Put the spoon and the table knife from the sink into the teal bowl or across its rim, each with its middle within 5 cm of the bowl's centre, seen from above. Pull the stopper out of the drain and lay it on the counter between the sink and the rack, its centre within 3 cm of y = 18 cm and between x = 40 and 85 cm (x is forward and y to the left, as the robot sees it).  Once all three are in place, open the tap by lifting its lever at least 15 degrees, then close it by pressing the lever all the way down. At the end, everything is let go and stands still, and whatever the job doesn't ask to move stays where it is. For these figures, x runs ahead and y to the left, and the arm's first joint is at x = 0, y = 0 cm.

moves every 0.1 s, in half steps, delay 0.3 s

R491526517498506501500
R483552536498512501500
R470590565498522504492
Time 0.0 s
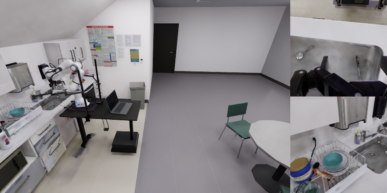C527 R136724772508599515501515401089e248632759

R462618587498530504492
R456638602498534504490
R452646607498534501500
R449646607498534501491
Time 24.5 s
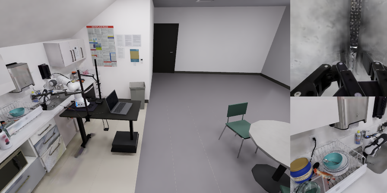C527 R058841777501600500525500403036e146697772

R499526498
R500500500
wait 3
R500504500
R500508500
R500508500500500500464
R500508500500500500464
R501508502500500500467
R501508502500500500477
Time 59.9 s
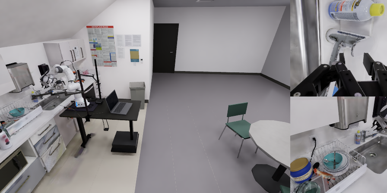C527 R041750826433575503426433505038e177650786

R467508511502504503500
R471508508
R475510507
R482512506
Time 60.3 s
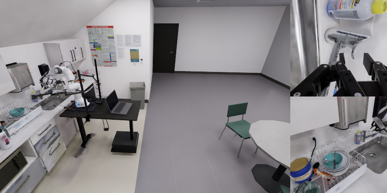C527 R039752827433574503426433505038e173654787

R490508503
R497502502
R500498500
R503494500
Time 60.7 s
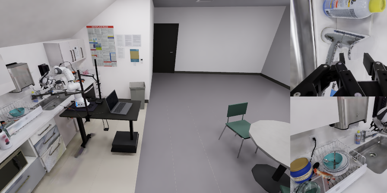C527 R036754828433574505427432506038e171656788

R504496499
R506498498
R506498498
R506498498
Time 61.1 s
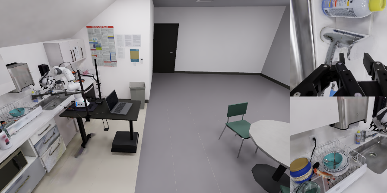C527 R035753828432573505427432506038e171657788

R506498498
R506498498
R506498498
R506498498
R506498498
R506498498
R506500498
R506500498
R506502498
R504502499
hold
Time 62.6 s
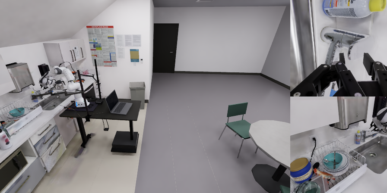C527 R036753828432574505427432505038e171656788

R474528506
R459540510
R443548512
R434528514
R430504512
R429482510
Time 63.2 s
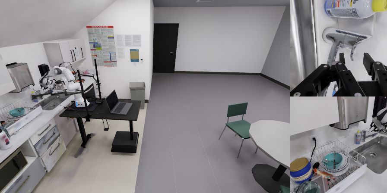C527 R035756828433574504426433505038e170658788

R432466508
R434464507
R435464505
R443474505
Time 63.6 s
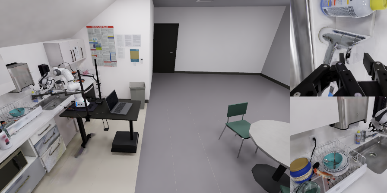C527 R029755830434575504425434506038e166661787

R451486503
R461498503
R466502502
R466504502
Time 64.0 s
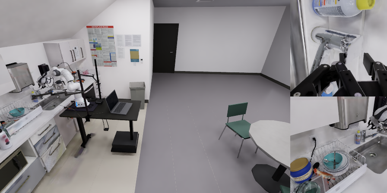C527 R026750830434575504425434506038e165661785

R468504502
R474500503
R484496505
R492492506
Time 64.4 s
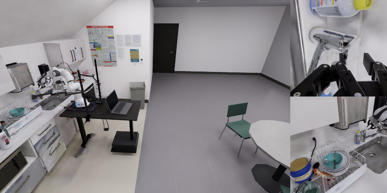C527 R023751830434575504426433506038e164663785

R498490504
R502492503
R504494502
R505494503
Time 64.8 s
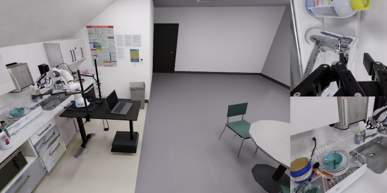C527 R021751830433574504426433506038e162665785

R505494503
R505494503
R505496503
R506496501
R504498499
R506498498
R506498498
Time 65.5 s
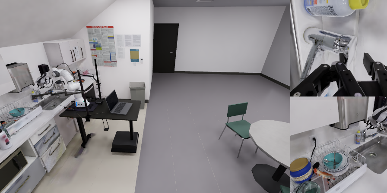C527 R020751831432573505427432505038e162665785

R506498498
R506498498
R506500498
R506502498
R505502496
R505504496
R505506496
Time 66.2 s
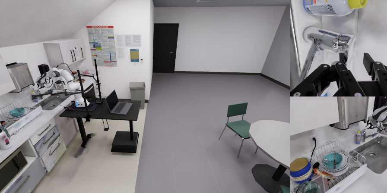C527 R021750831432573505427432505038e162665785

R503506498
R502506499
R500506497
R499504498
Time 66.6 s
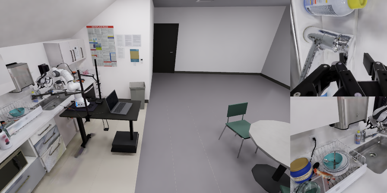C527 R021750831432573505427432505038e163664785

hold
hold
hold
R509512498
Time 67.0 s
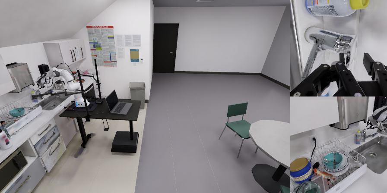C527 R022751830433574505426433506038e163664786

R522524498
R532534498
R539538497
R540538496
R539534495
R539538495
R536542494
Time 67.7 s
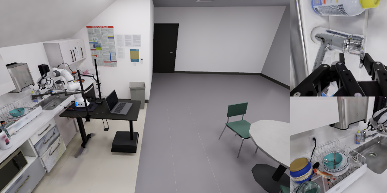C527 R025756830432573506427432507038e164664787

R530542496
R523540497
R519540498
R516538498
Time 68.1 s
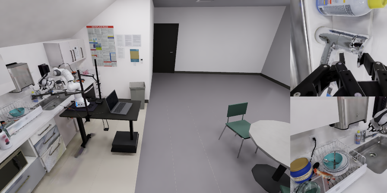C527 R029759830432573506427432506038e165663789

R513540497
R512540498
R510540500
R507542499
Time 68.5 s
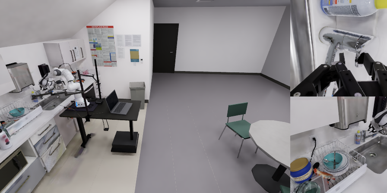C527 R031761830432573505427432506038e166663790

R509546498
R510550500
R510550500
R510550500
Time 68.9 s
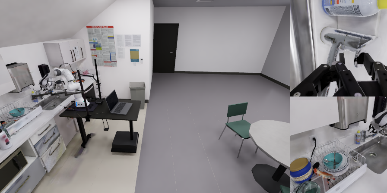C527 R031761830432573506428431506038e166663791

R510550500
R510550500
R510550500
R510550500
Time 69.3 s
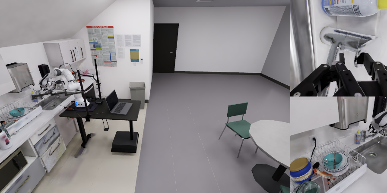C527 R031761830431572506428431506038e166663791

R510550500
R510550500
R510538500499498496514
R510526500499498496514
R508512501500498497523
R504492502499498498514
R517476502499498498513
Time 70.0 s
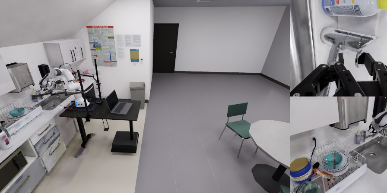C527 R032762829432573506427432506051e166663791

R531462501
R549444497
R562430494
R564428490
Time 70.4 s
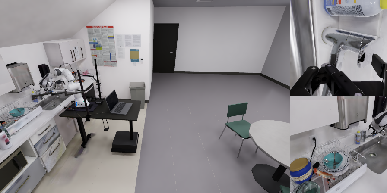C527 R032761830432573506428431506065e168661791

R561432487
R547454485
R533476487
R520494489
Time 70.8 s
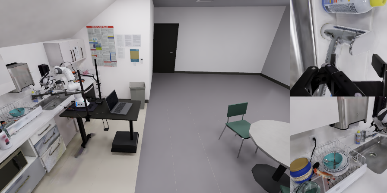C527 R038751830432573507428431507065e173655789

R512504493
R506504495
R503500498
R500496500
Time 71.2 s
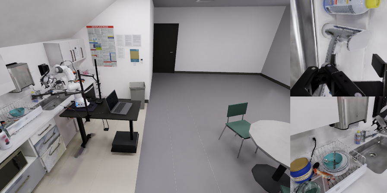C527 R042748829432573506427432506065e177650787

R499494498
R497496500
R497498500
hold
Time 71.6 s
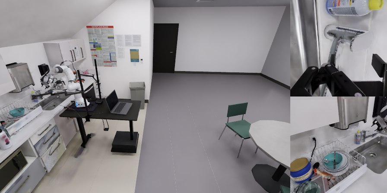C527 R043748829433574505427432506065e177650787

hold
hold
hold
hold
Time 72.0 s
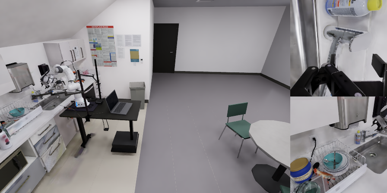C527 R043748829432574504427432506065e178650787

hold
hold
hold
hold
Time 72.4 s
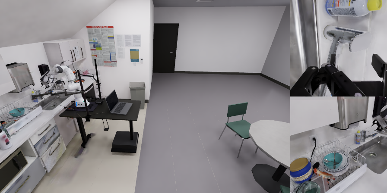C527 R043748829432574504427432506065e178650787

hold
hold
hold
hold
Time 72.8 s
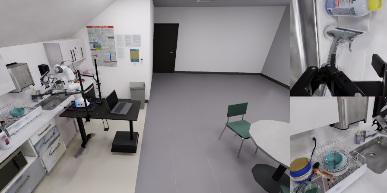C527 R043748829432574504427432506065e178650787

done
